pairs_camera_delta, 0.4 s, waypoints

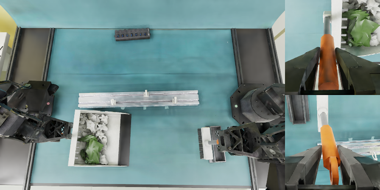R 224 115 469, -12 27 95, -99 -2 -12, 19. L -272 115 578, -1 27 96, 100 3 0, 18. Camera 786, -1 -27 -96

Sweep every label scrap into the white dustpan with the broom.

R: position x=+38 y=+2 z=+3 rotation rx=+0.4 ry=+1.5 rz=-1.1 grip=-19 | L: grip=-18
